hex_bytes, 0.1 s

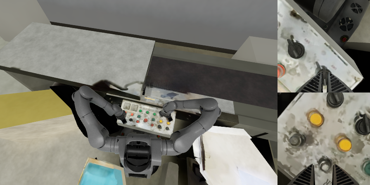R 243 1295 498, 3 98 21, -89 12 -45, 34. L -171 1321 475, 3 99 15, -86 10 -50, 9. Camera 1354, -1 86 51, 100 1 0

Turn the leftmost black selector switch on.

7F97FE7FC800803582B307FB8018028068048AFEDC
